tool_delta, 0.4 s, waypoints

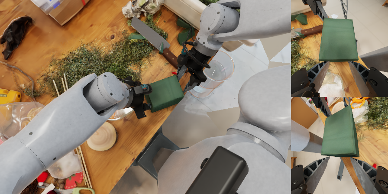R 136 667 206, -34 78 -53, -31 44 85, 54. L 7 670 155, 47 87 17, 35 0 -94, 49. Camera 765, 1 97 23, 100 -1 0

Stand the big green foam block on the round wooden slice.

R509495493500500500499 L508500491500500499499
